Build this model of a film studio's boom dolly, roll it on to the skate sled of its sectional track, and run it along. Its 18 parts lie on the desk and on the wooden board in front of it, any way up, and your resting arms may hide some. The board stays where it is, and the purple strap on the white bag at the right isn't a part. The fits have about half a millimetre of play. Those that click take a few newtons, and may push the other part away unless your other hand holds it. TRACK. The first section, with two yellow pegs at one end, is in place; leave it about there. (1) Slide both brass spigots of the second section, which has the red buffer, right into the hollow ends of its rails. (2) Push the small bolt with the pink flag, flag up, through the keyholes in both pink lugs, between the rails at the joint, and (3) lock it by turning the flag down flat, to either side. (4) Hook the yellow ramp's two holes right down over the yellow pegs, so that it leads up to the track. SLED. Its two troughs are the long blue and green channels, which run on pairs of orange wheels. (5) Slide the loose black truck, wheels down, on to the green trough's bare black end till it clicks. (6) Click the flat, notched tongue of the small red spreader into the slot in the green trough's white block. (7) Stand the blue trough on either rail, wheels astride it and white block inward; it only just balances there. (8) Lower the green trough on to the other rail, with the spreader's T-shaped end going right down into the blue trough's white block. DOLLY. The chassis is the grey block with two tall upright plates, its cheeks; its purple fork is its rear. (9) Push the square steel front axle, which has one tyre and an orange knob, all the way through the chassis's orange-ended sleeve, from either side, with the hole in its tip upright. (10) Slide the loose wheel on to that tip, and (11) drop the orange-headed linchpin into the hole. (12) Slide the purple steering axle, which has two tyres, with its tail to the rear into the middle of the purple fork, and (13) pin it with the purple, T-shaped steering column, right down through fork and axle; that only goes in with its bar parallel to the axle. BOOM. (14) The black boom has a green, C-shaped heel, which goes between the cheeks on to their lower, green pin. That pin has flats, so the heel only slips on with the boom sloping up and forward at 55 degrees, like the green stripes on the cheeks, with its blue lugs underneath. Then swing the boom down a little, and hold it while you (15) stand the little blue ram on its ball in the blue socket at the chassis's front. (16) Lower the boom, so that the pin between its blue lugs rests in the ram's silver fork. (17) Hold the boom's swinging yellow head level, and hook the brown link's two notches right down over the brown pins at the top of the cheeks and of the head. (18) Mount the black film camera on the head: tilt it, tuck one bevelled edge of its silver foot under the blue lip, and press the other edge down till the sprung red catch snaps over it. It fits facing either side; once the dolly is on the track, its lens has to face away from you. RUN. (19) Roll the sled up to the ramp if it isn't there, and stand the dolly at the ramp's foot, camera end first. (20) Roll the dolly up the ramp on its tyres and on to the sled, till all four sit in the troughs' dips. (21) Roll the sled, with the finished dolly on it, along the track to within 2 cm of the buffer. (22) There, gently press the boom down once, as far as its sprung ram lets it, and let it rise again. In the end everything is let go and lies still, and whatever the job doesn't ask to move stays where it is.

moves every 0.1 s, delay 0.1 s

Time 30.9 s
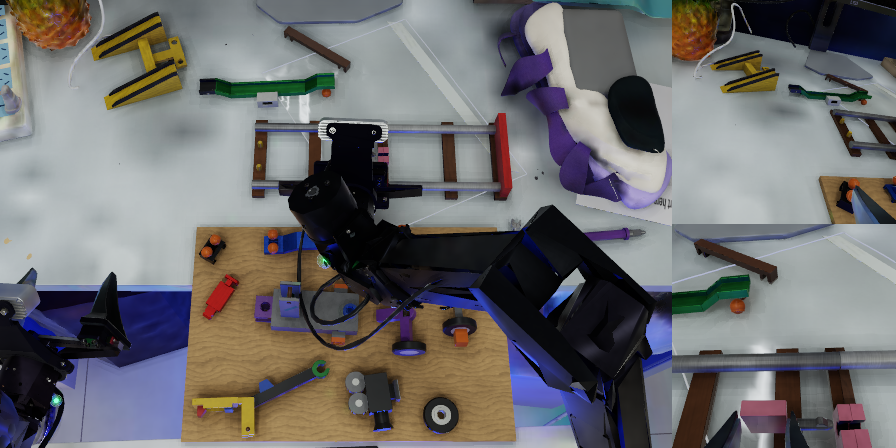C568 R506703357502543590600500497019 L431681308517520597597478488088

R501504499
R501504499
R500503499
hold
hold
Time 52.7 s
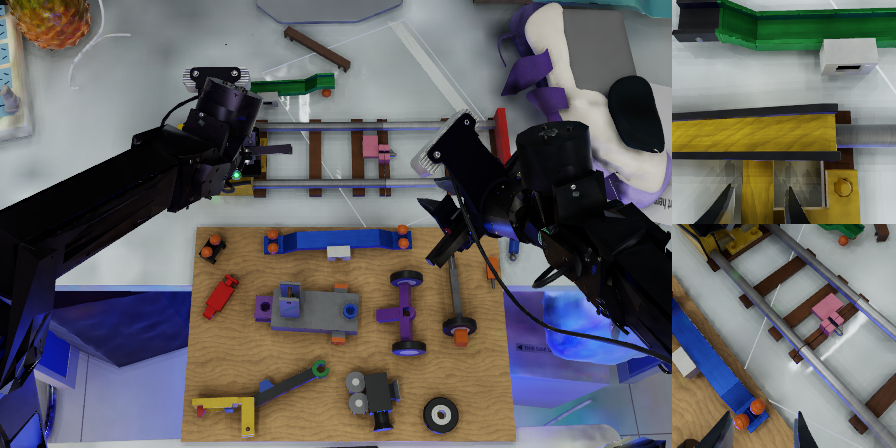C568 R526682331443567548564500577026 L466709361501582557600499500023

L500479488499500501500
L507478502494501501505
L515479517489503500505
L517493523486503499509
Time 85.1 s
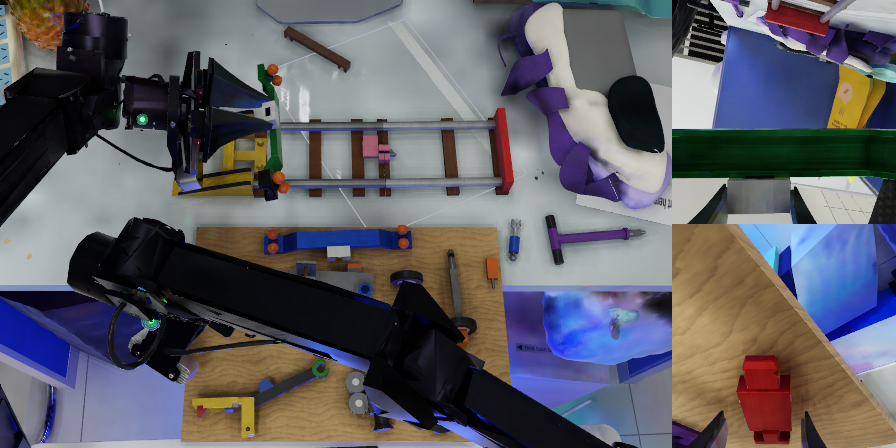C568 R468709310518594528415500553032 L484670348597523505490521597028

R500500502499500501468
R500500501499500501481
R499500500500500501481
R499500500500500501481
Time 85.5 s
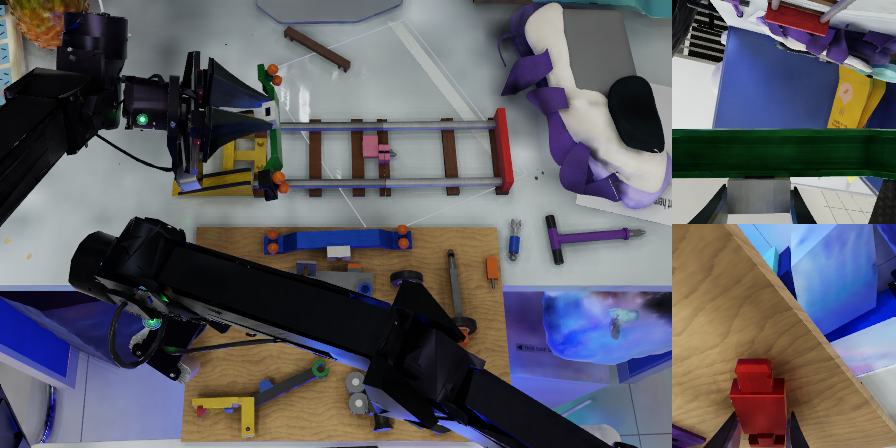C568 R468709310517595528415500553020 L484670348597523505490521597028

hold
hold
hold
hold
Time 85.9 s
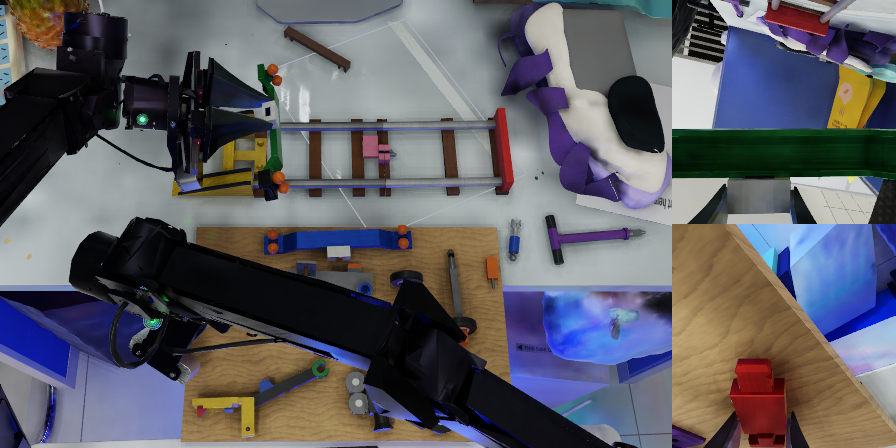C568 R468709311517595528415500553020 L484670348597523505490521597028

R500496500
R501492499
R502481499500499501490
R502472498502497501490
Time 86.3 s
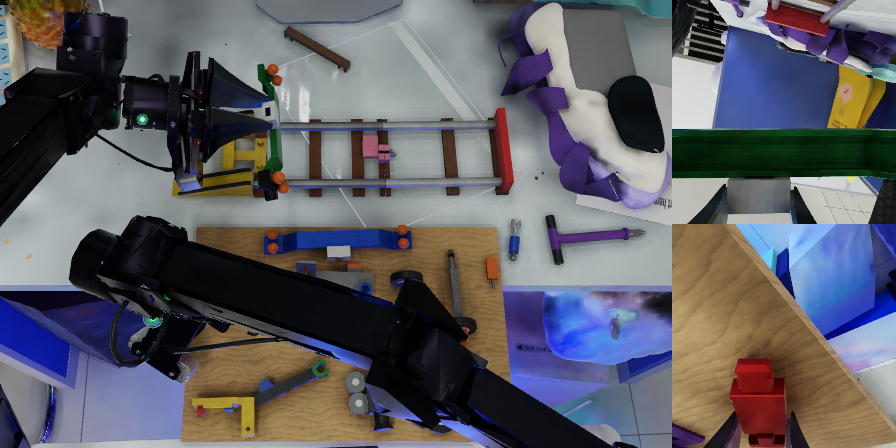C568 R468708311516595527415499553020 L484670348597523505490521597028

R505470497506493504490
R508473496510489506490
R506473498512487509490
R504473500513486511490
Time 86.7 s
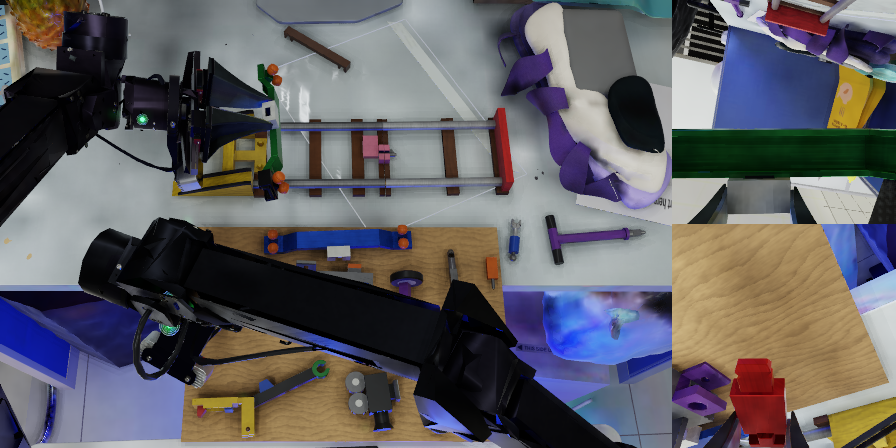C568 R472698309508594534411491545020 L484670348597523505490521597028

R507472502513486511490
R508470504513486512490
R509467506513486512490
R511465508512486513490
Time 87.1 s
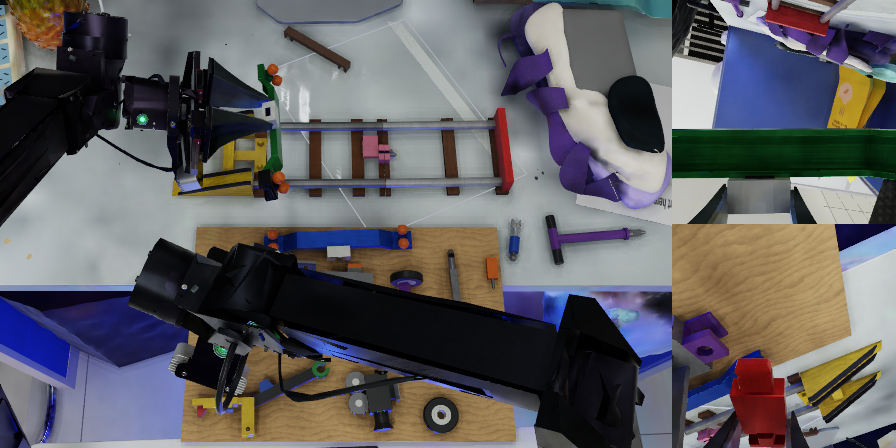C568 R476688308487588546407473526020 L484670348597523505490521597028

R512465510511486513490
R512465510510486513490
R510465511510486513490
R511466512510486514490
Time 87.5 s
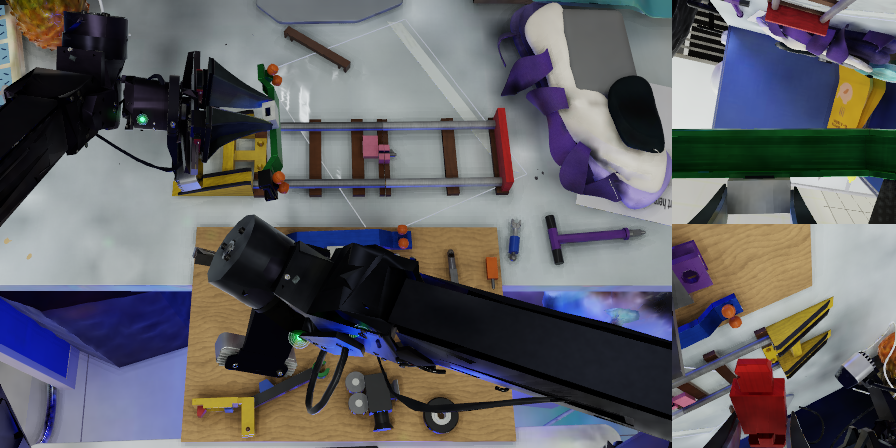C568 R483675311465578552411455507020 L484670348597523505490521597028

R510467515510486514490
R509468516511486513490
R507470516512486512490
R506472516513486512490
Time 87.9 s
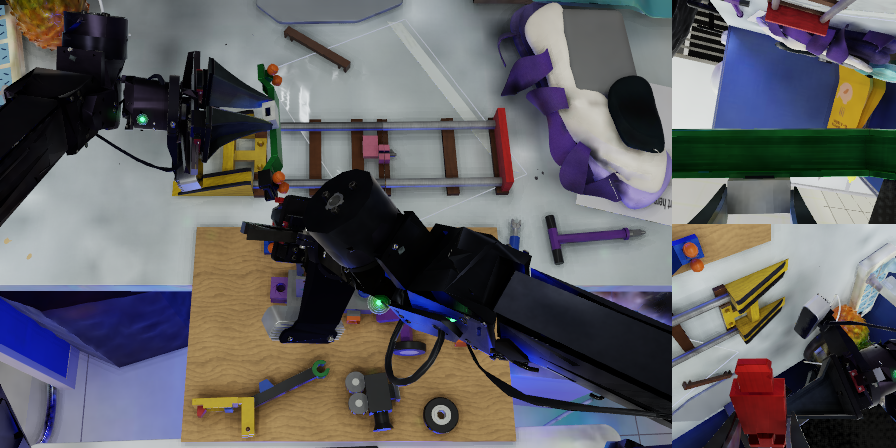C568 R488663317444564552420441487020 L484670348597523505490521597028

R505475517514487512490
R504475518515487511490
R502477518515487511490
R501478518516487510490
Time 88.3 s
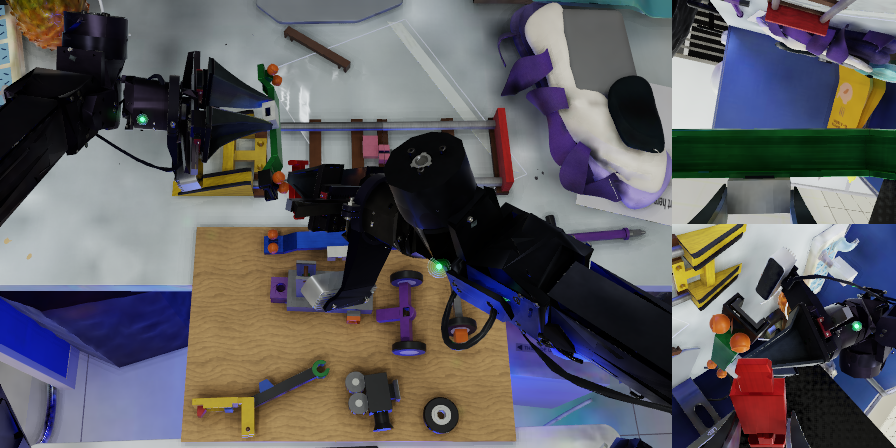C568 R492656324428548551432434466020 L484670348597523505490521597028

R499482518517487509490
R498483518517487509490
R497487518517487508490
R496488517517487508490
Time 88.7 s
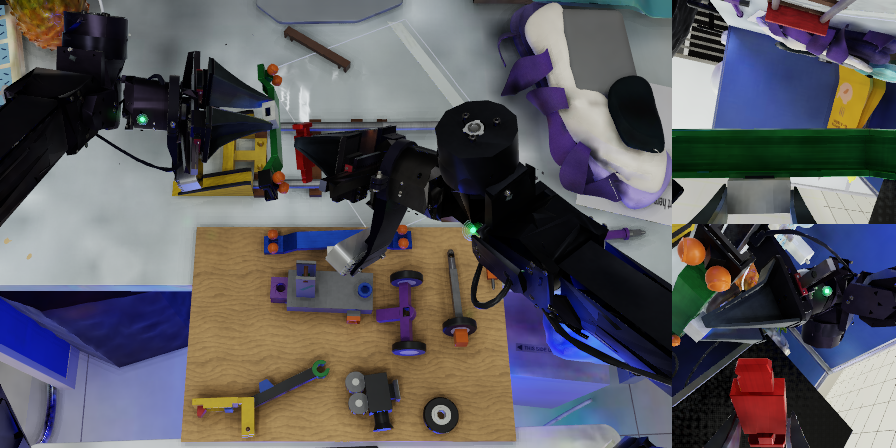C568 R493651331417530546446435446020 L484670348597523505490521597028

R494490516518486507490
R494492516518486507490
R493493516517486506490
R492493516518486506490
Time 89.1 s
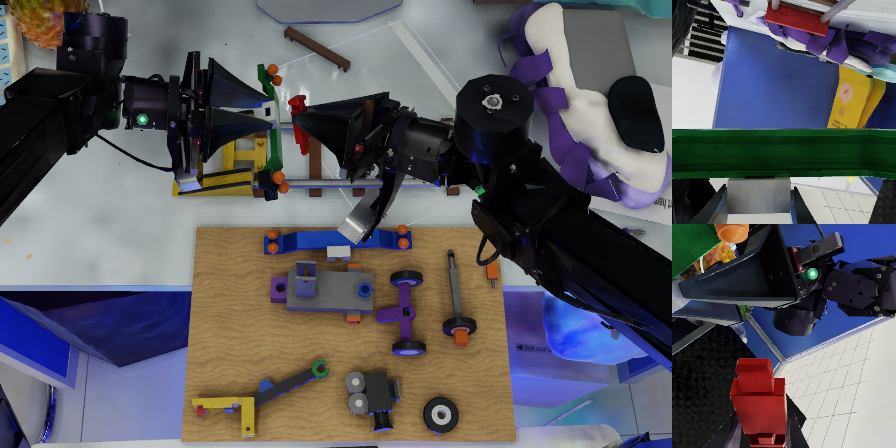C568 R491650338408515536462443427019 L484670348597523505490521597028

R490495516518485506490
R489498516518485505490
R487501515517485504490
R486503514517485504490
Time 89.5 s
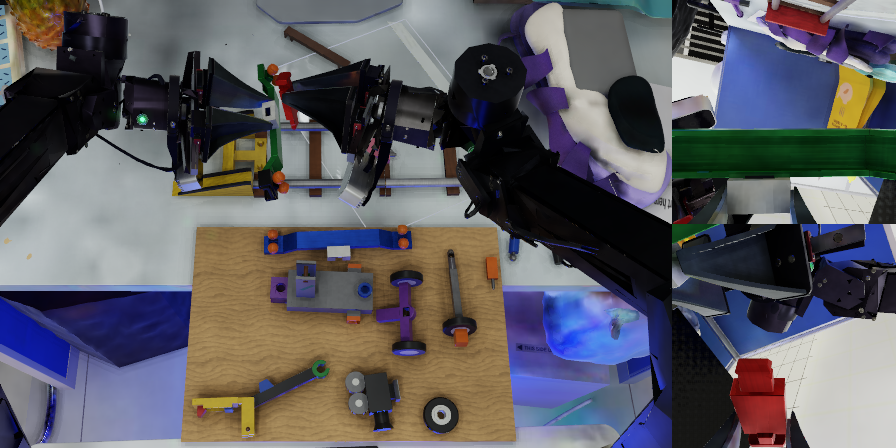C568 R488650344402503521480456412020 L484670348597523505490521597028

R491503508511490503490
R492503506509492502490
R491502507509492502490
R491505508508493502490
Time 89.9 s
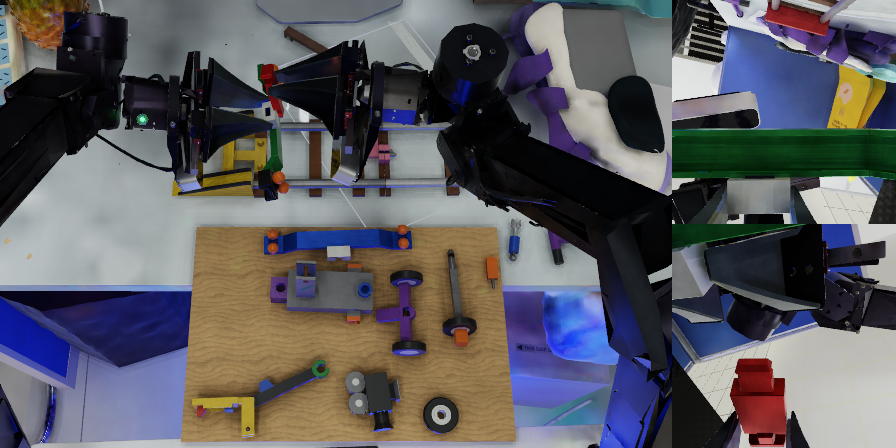C568 R484652348400498507495467406020 L484670348597523505490521597028

R493505507506494502490
R495502505505496502490
R495502505505496501490
R495503505505496501490
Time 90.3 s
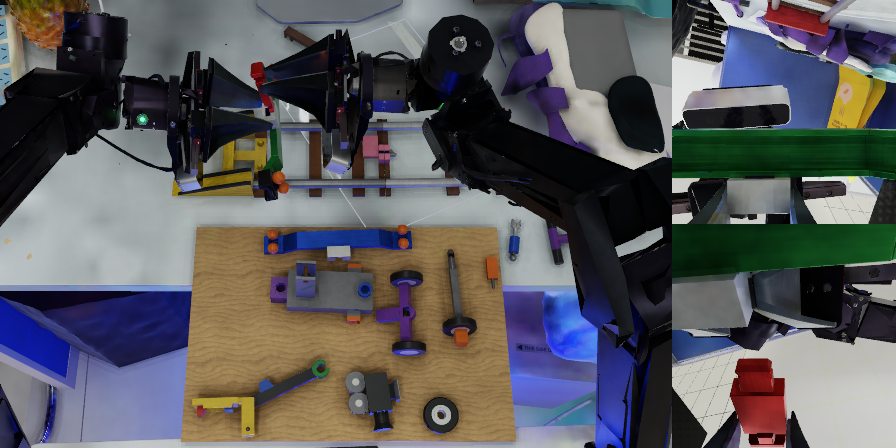C568 R481654350400496499502473404020 L484670348597523505490521597028

R495504505504496501490
R495505505504497501490
R496502503503498501490
R498500502
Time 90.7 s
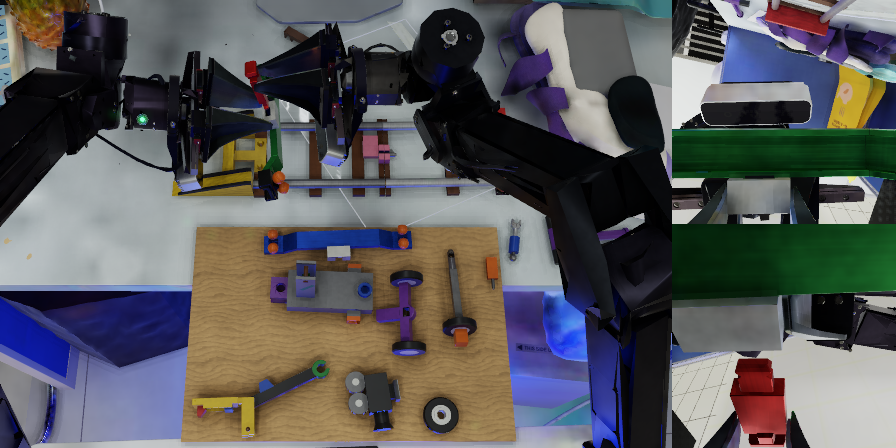C568 R480656351400495494507477403020 L484670348597523505490521597028

hold
hold
hold
hold
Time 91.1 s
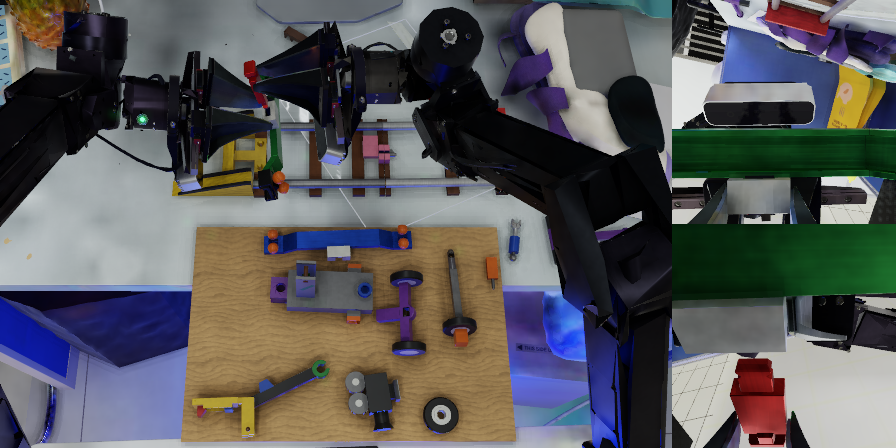C568 R480656351400495493508478403020 L484670348597523505490521597028

hold
hold
hold
R500502500
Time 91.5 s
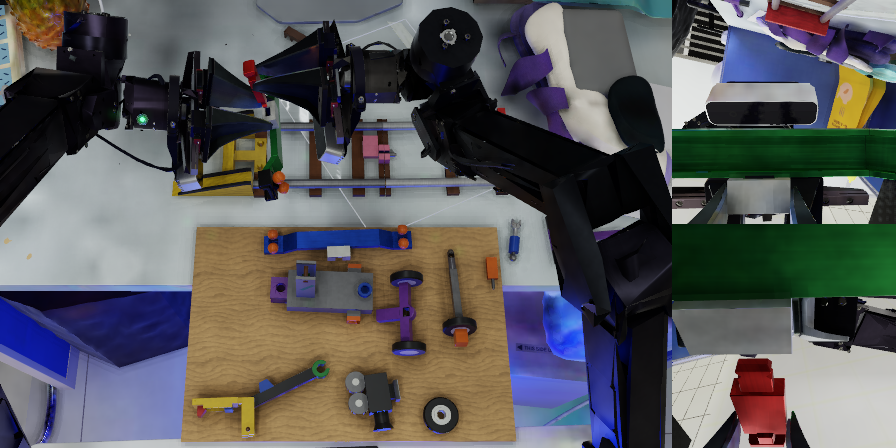C568 R479656351400494493508479403020 L484670348597523505490521597028

R501504500500501502490
R501506499
R501507499
R501504500
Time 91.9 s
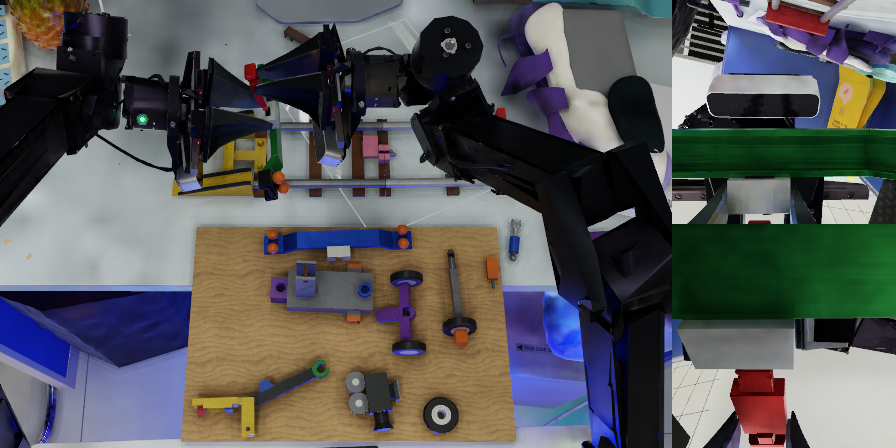C568 R480657351400493493508480402020 L484670348597523505490521597028

R501502500
R501502501
hold
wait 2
R501502501499501501490
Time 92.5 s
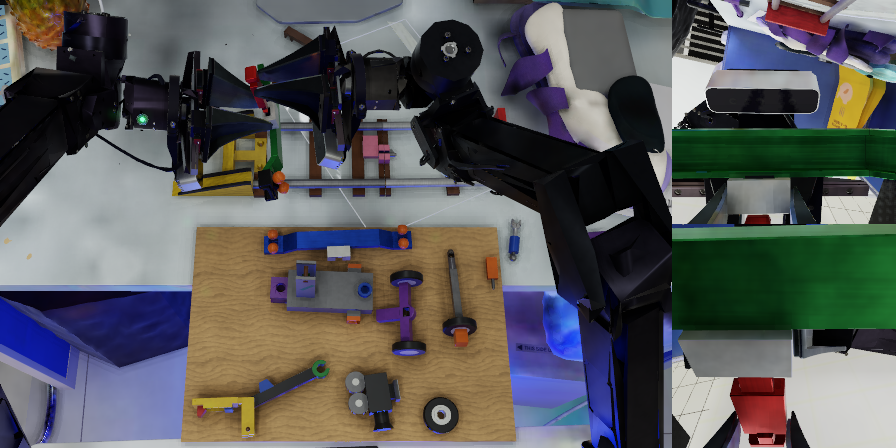C568 R480658351400493493508480402020 L484670348597523505490521597028

R501502501
R502503501
R502503501499501500490
R502504500
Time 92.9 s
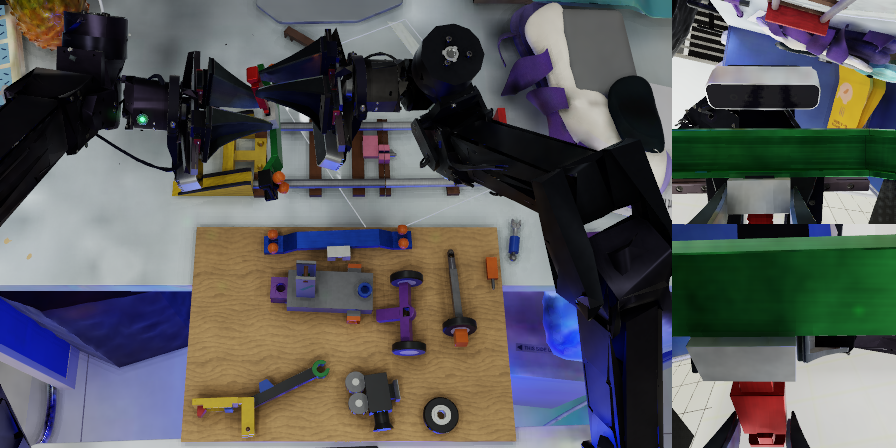C568 R480658351400492494507479403020 L484670348597523505490521597028

R501505499
R501505499
R501506500
R501507500
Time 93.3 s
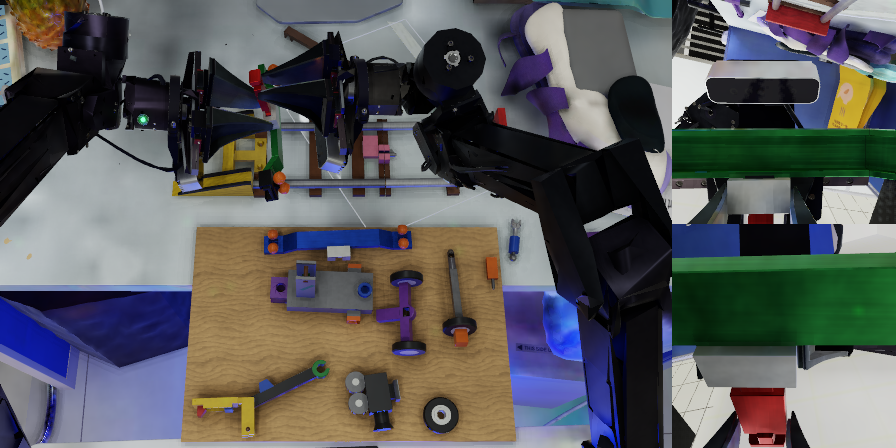C568 R480659351400492495507479402020 L484670348597523504491521597028

R502508499
R502509499
R502510500
R502506500
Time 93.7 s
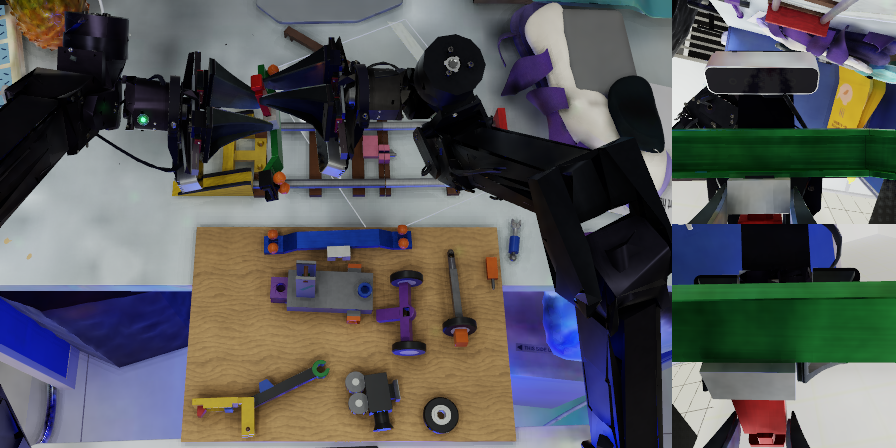C568 R481661350400492495507479402020 L484670348597523504490521597028

R502506500
R501506500
R501506500
R501506500
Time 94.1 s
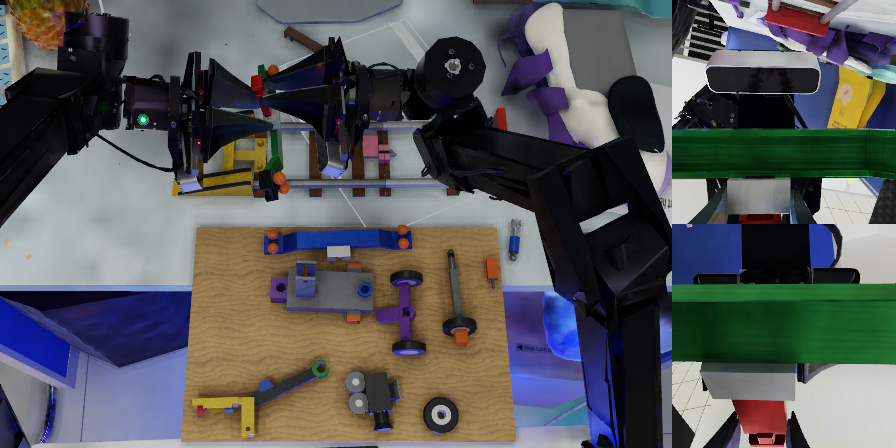C568 R481661350401491495507480402020 L484670348597523504490521597028

R501506500
R501505500
R501505500
R501503500
hold
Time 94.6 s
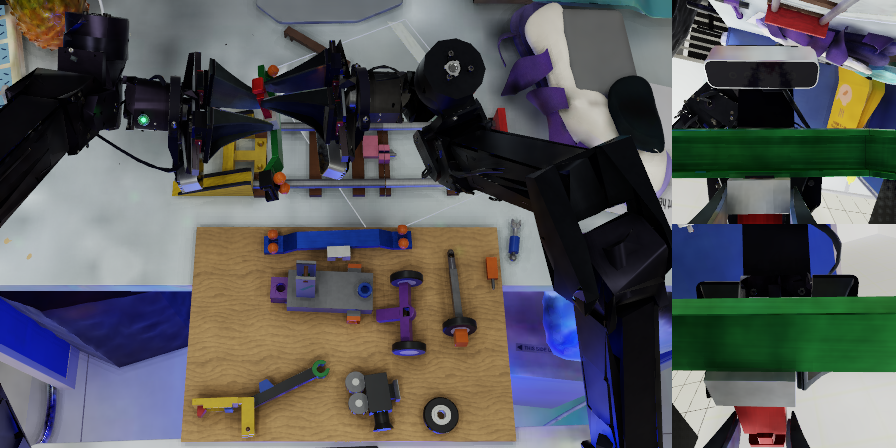C568 R481662350400492495507479403020 L484671348597523505490521597028

hold
R501501500500500500514
R500501500500500500510
R500500500500500500508
R498495499 L499502501
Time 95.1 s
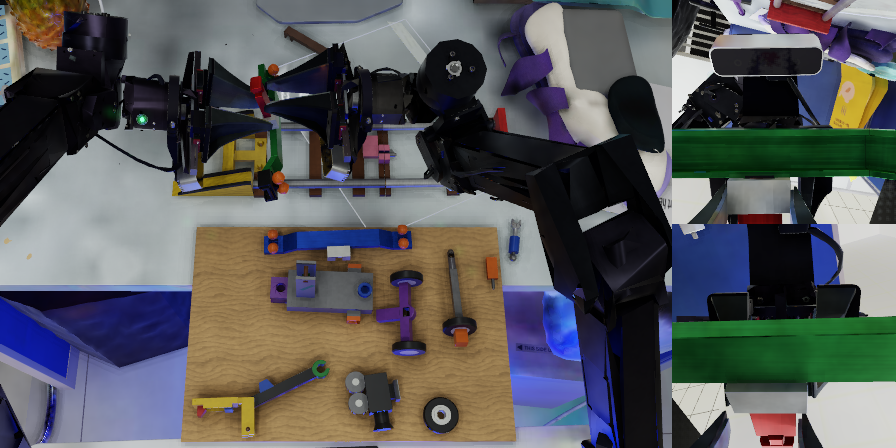C568 R482664351400493496506477403029 L484670348597522504491521597028

R498494498 L500502501
R498495499 L500502501
R499495499 L500502500
R499496500 L500502500
R503497500 L500502500
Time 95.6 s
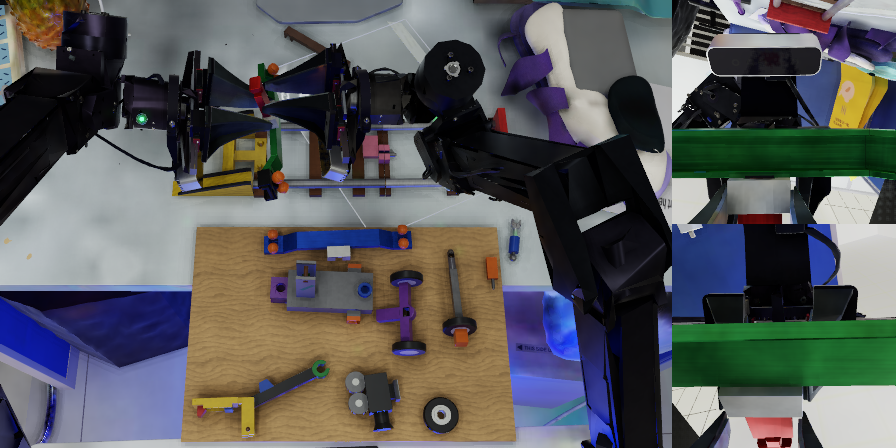C568 R481664350400492495507478403029 L484670348597522504491521597028

R507498500 L500502500
R520499500 L499504501503501503490
R530502500 L498507503505502505490
R536500501500505500500 L496510504508503508490
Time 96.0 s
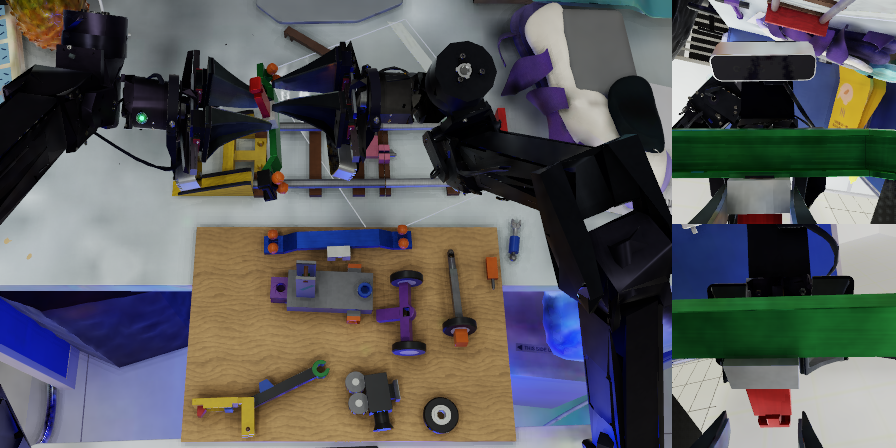C568 R486663351400492496506478403029 L484670348597524504491519598028

R538498501500509500500 L493515504509504510490
R532496501501509500500 L493513503509503509490
R532496504501511501505 L491513502509504509490
R535497505500514501505 L490512503510505510490
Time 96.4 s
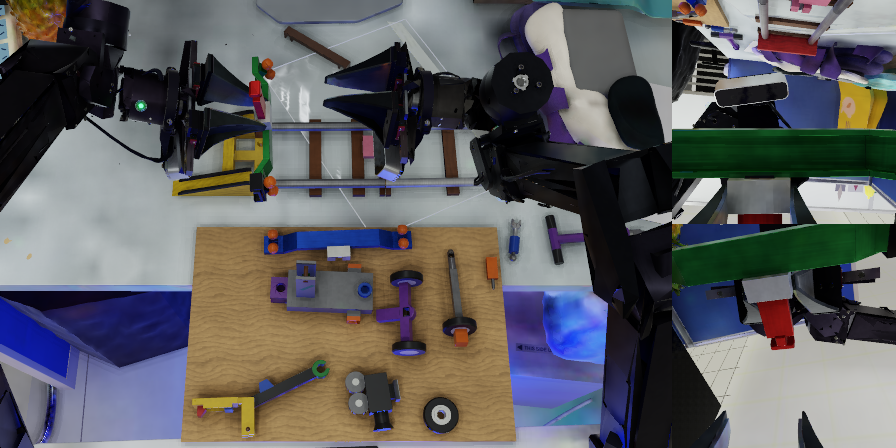C568 R499662352400492505497478403030 L482673349594535503494507600028

R534496506500514500500 L489511502508505509490
R530496506501513500500 L486513501509506511490
R526499504500511500500 L483514501511507512490
R516501503500507500500 L479515501513509514490
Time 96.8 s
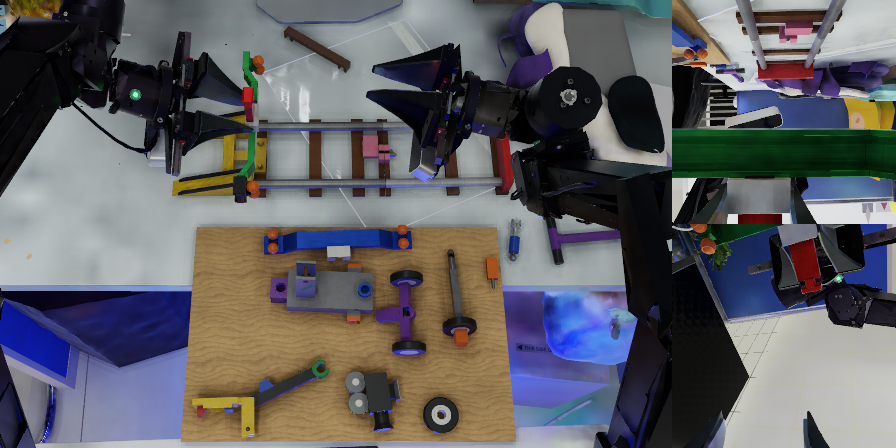C568 R511660354403491521481478404034 L478676350589546502501494600028

R507500502500503500500 L478515501513510514490
L477515500512511514490
L476515499511511513490
L475515499511511513490
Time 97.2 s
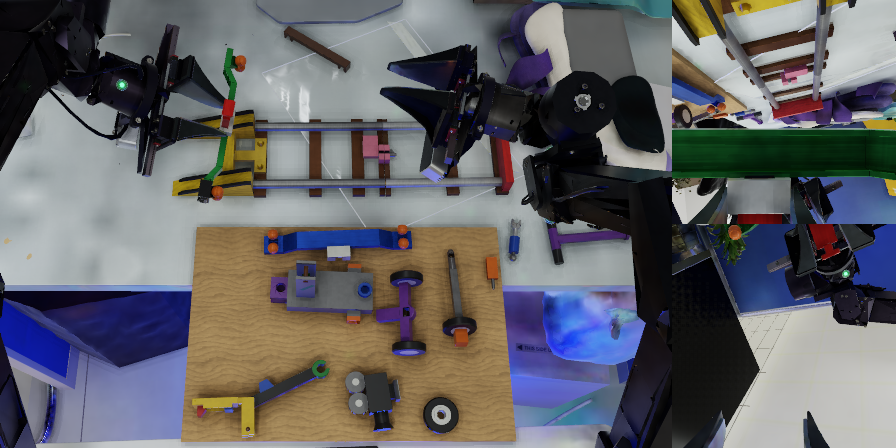C568 R514660354404491525477478405034 L470680351579561501515480597028

L474515499511512514490
L474514500511512514490
L473514499511513513490
L473514499511513513490
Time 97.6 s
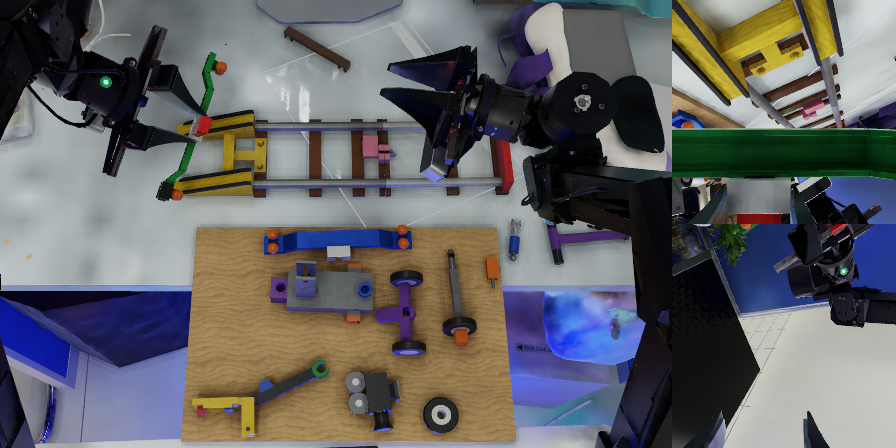C568 R514660354404491525477478405034 L460684351568573500533470590028

L473514499511513513490
L473514499511513513490
L473513499511514513490
L473511500511514514490
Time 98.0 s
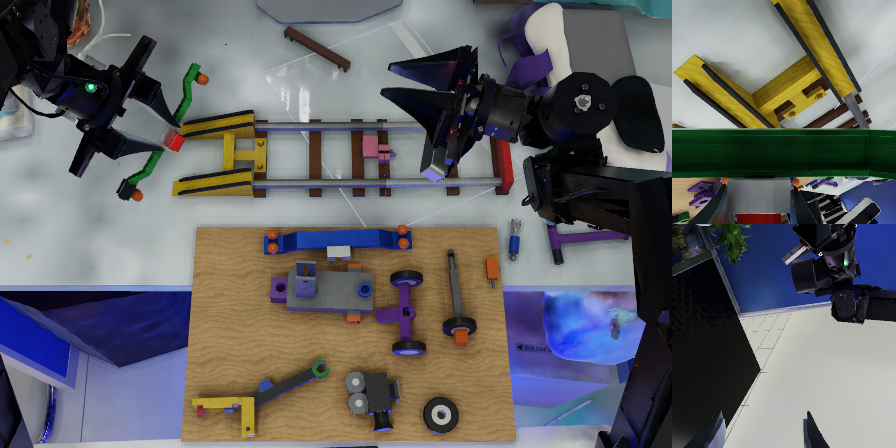C568 R514660354404491525477478405034 L451688350556583500551465578028

L474511500512514514490
L474511500512514513490
L474511501512514513490
L475511502511514513490
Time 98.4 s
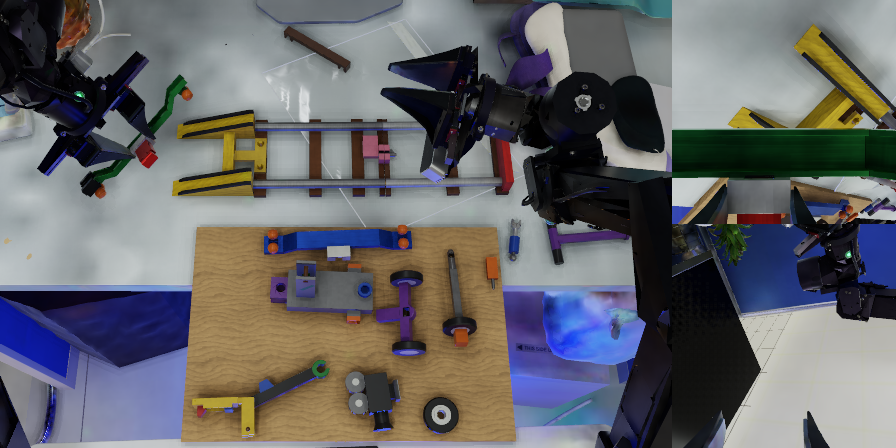C568 R514660354404491525477478405034 L442692350543590503569465563028

L475512502511514514490
L476512502512514514490
L476512502512514514490
L478511503513513513490
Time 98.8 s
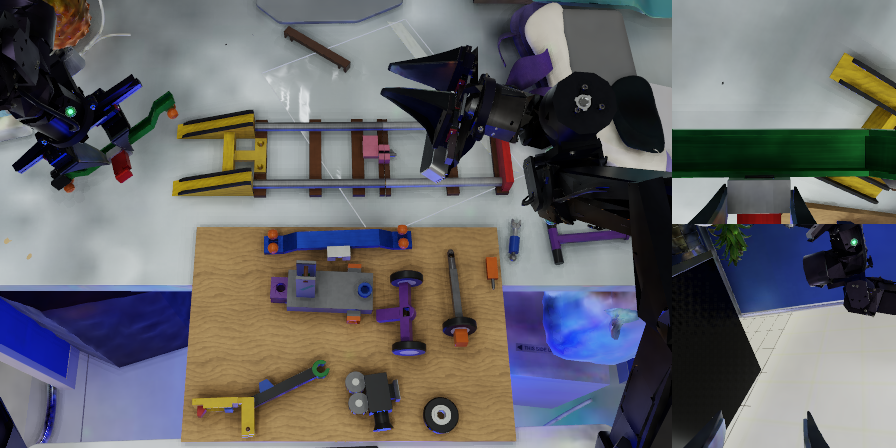C568 R514660354404491525477477405034 L434696349529595509584470546028

L479511503513513513490
L480510504513513514490
L481510505513513514490
L483510505513513514490
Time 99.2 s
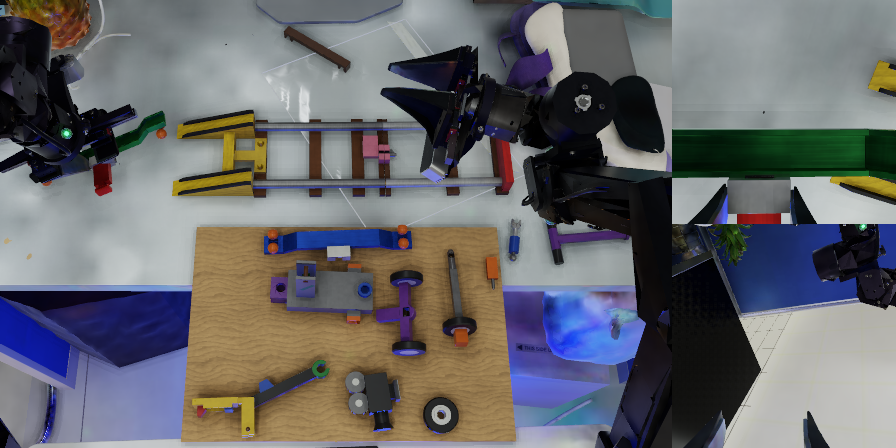C568 R514660354404491525477477405034 L428700349518597519594478527028

L485509506513511512490
L488506506510508510490
L490505506509507508490
L491506505508507508490
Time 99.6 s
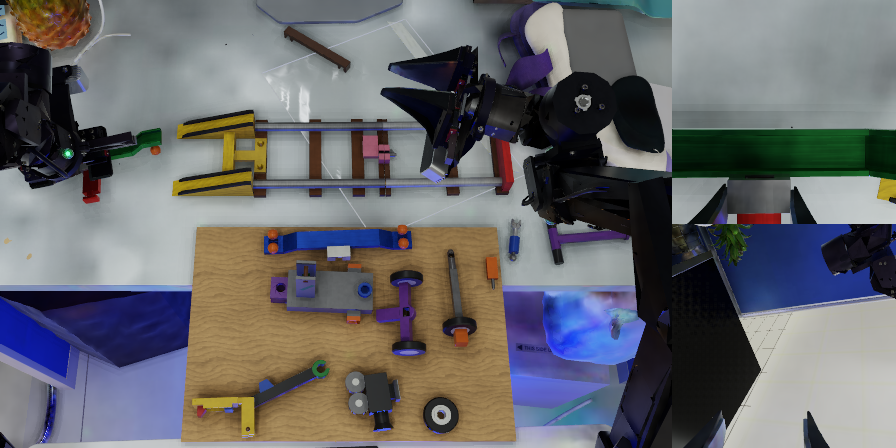C568 R514660354404491525477477405034 L424704349510595529598486512028

L492506504508507509490
L492504505508505508490
L493503505508505507490
L493504505508505507490
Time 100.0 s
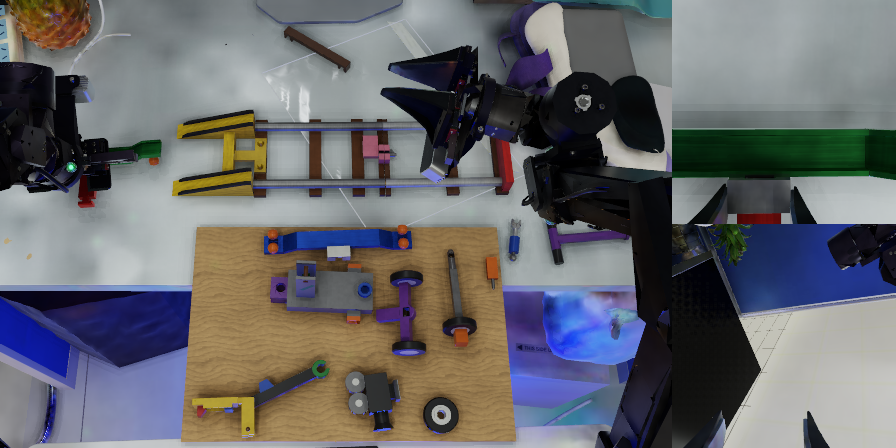C568 R514660354404491525477477405034 L423706349505593536600493503028

L494503504505503506490
L495500505503501504490
L496498504502500503490
L496499503
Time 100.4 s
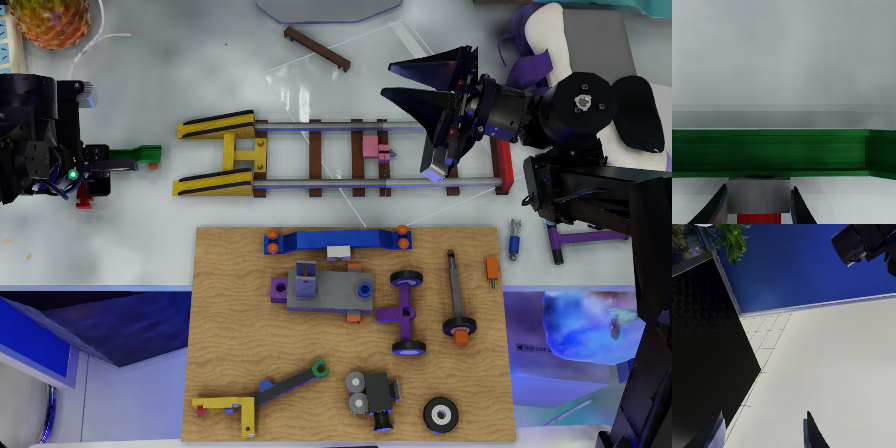C568 R514660354404491525477477405034 L422707350503592539600497499028

L496499503
L496499503
L497499502
L498500501
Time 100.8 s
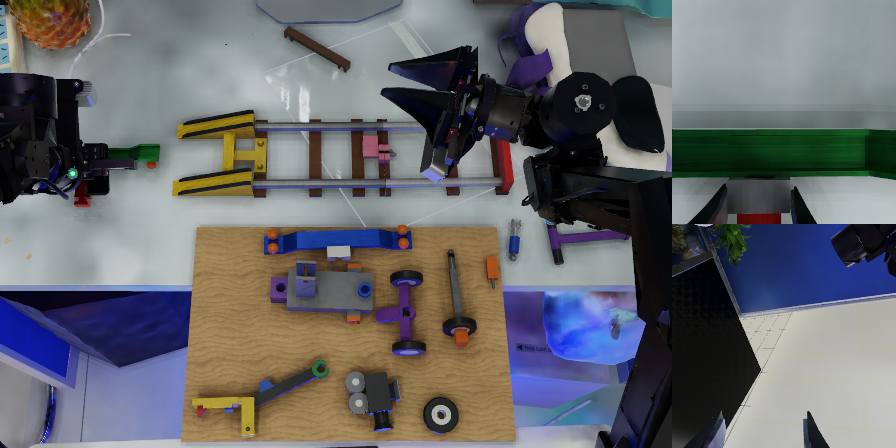C568 R514660354404491525477477405034 L422707350502592540600498499028

hold
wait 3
L500502500
L500504500
L499506500501499500490
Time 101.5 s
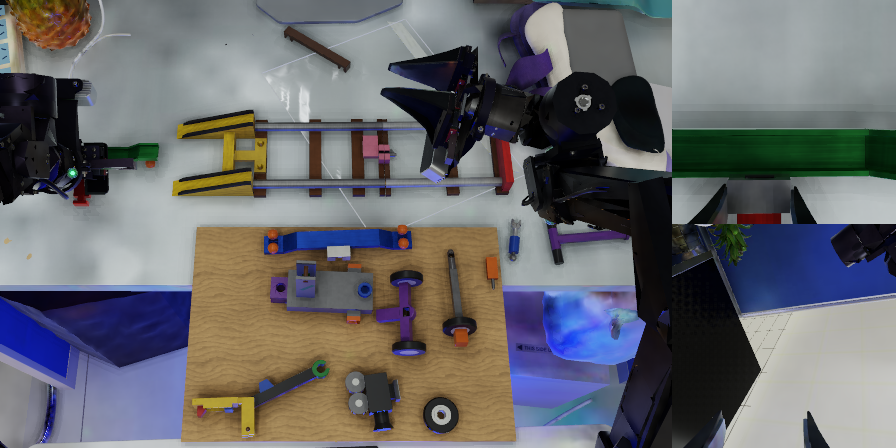C568 R514660354404491525477477405034 L421707350501591541600499499028

L499508500
L499508500501499500490
L499508501
L499508500
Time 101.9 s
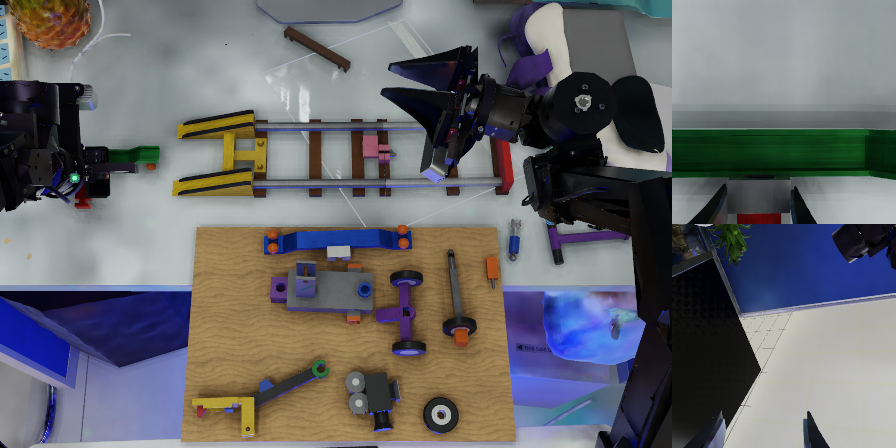C568 R514660354404491525477477405034 L421709350501591542600500499028

L500506500
L500505500
L500504500
L500504500
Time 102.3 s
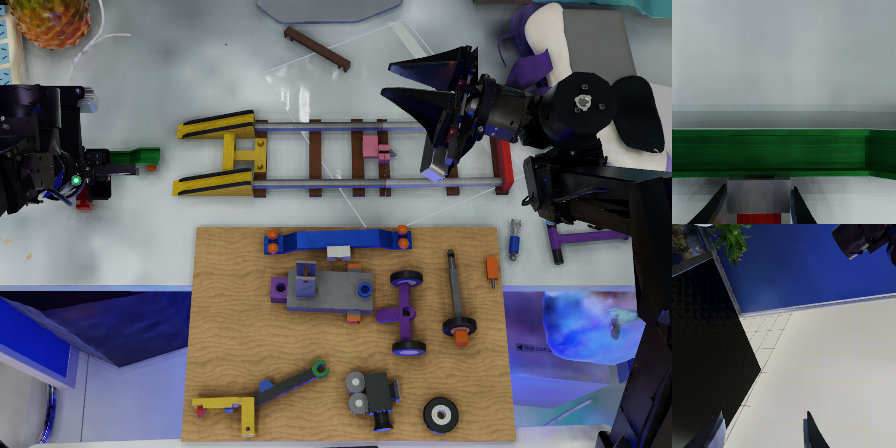C568 R514660354404491525477477405034 L421710350501590543600500499028

L500503499
L500503499
L500503499
L500502500
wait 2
L500501500500500500514
L500501500500500500512
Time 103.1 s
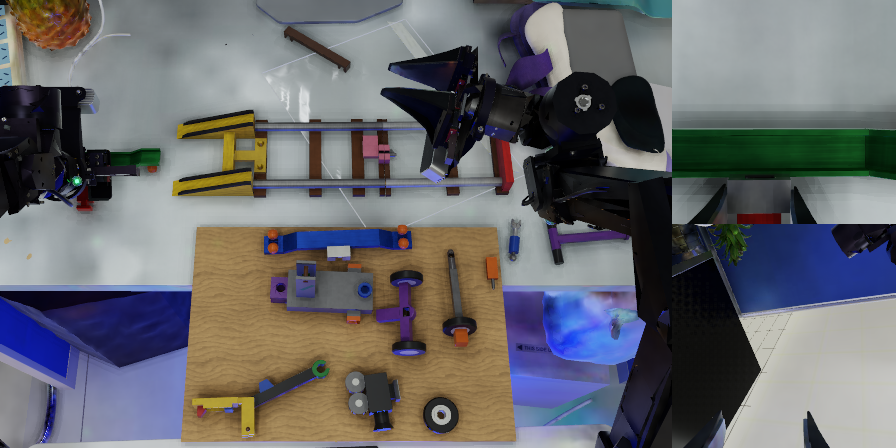C568 R514660354404491525477477405034 L421711350501590543600500499028

L500501499500500500510
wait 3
L500497498
L500494497
L500485493
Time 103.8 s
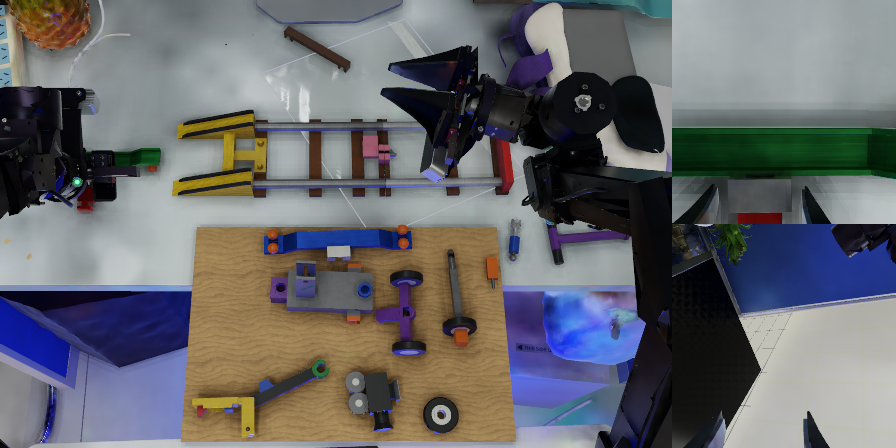C568 R514660354404491525477477405034 L421711350501590543600500499038

L500478490
L500477489
L500479490
L500488494
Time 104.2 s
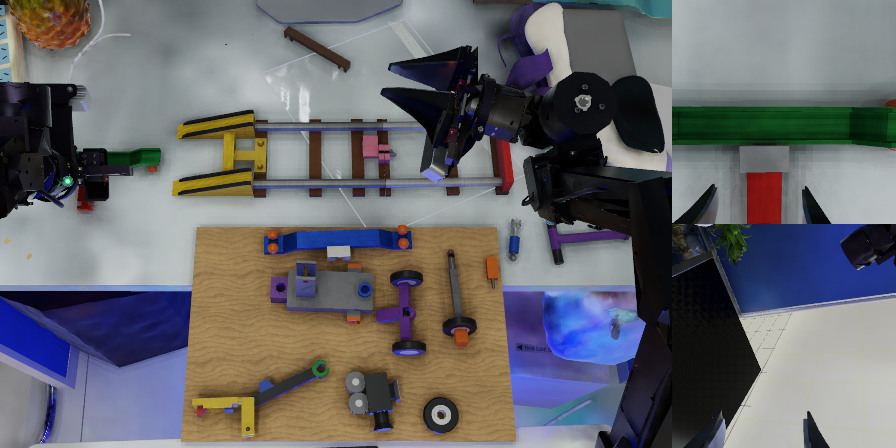C568 R514660354404491525477477405034 L421704347501590543600500500038

L500495497
hold
hold
hold
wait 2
